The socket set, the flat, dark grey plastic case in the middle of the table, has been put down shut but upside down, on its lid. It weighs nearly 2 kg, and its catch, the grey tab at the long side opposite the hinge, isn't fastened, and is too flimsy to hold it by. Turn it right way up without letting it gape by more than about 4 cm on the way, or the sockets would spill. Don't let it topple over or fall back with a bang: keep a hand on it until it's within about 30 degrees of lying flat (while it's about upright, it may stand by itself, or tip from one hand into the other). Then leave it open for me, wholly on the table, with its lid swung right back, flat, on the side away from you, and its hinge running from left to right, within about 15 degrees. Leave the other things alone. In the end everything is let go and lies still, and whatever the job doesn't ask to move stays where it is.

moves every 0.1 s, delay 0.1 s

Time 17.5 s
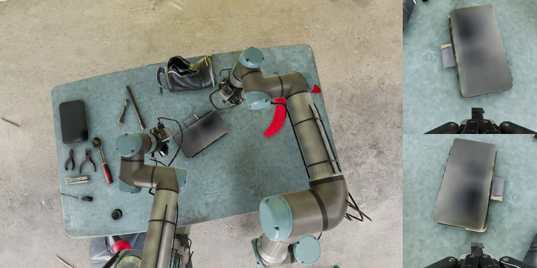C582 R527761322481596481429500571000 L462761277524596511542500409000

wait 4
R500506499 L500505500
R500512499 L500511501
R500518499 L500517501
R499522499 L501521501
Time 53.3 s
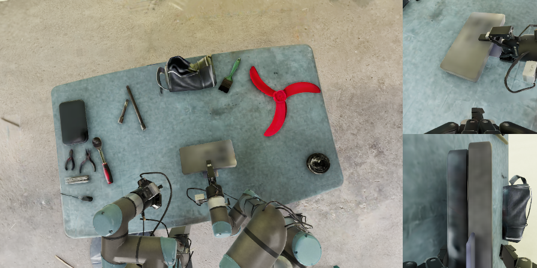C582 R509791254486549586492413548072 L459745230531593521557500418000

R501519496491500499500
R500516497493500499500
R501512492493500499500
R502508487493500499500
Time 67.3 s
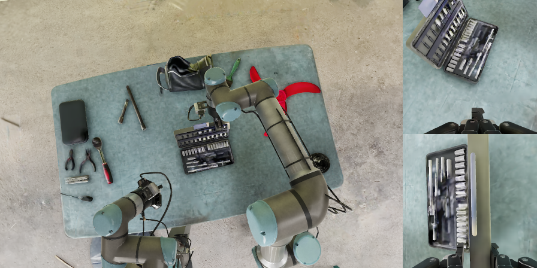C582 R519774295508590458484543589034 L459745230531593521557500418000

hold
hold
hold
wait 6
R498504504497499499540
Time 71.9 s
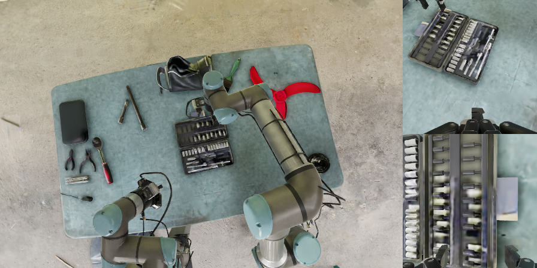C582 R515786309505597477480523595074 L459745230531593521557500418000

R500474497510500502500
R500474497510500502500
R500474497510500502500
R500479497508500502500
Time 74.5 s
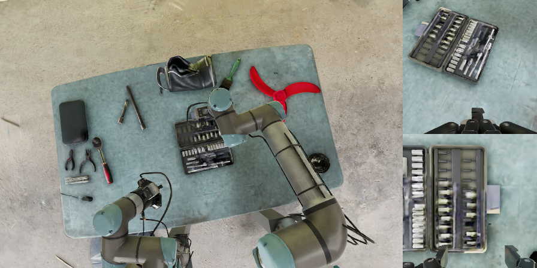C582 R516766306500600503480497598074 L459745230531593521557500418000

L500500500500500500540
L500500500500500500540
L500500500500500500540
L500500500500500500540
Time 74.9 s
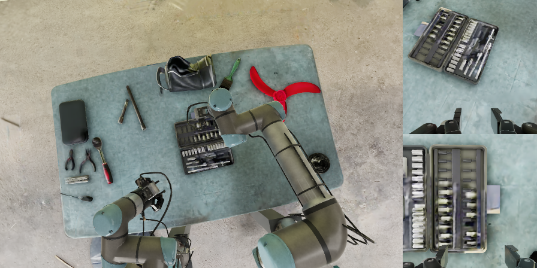C582 R516766306500600503480497598074 L459745230531593521557500418040

L500500500500500500540
L500500500500500500539
L500500500500500500525
L500500500500500500511
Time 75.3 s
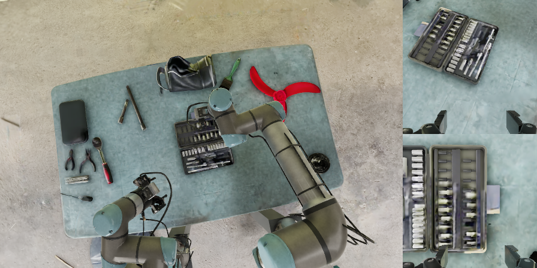C582 R515766306500600503480497598074 L459745230531593521557500418080

L500500500500500500507
hold
hold
hold
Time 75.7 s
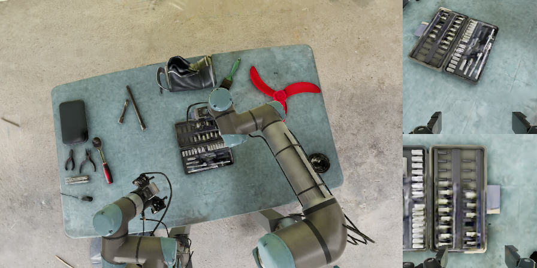C582 R516766306500600503480497598074 L459745230531593521557500418088

hold
hold
hold
hold
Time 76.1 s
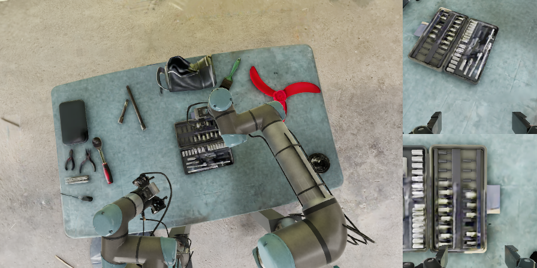C582 R516766306500600503480497598074 L459745230531593521557500418088

hold
hold
hold
hold
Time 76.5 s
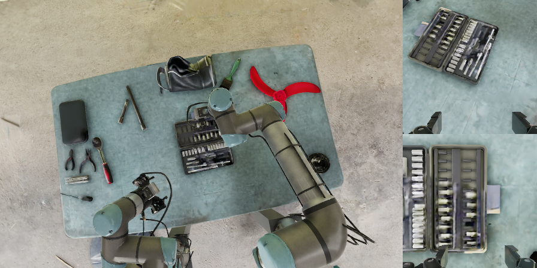C582 R516766306500600503480497598074 L459745230531593521557500418088

hold
hold
hold
hold
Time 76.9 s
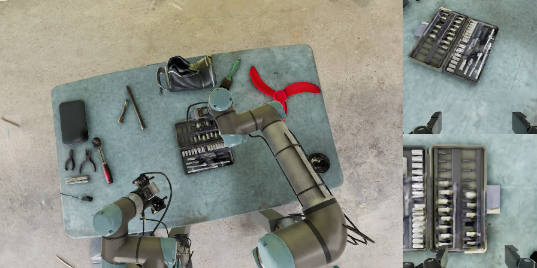C582 R516766306500600503480497598074 L459745230531593521557500418088

done
